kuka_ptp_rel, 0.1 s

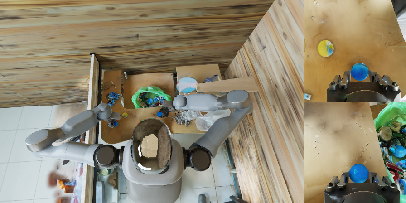R joints -138 -48 76 113 65 -25 -14, 355 -49 35, 2 42 -91, 100 -4 0, 46. L joints 152 8 -97 -126 0 38 64, 274 307 36, 0 0 -100, -99 13 0, 43. Camera -50 -11 1258, 39 2 -92, 1 -100 -2

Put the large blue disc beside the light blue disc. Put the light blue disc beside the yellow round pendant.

R: PTP_REL {A1 0.22, A2 -0.01, A3 -0.20, A4 0.10, A5 0.22, A6 0.33, A7 0.32}
R: GRIP(37.9)
L: PTP_REL {A1 -0.62, A2 -0.09, A3 0.51, A4 -0.13, A5 -0.16, A6 -0.02, A7 -0.19}
L: GRIP(34.2)
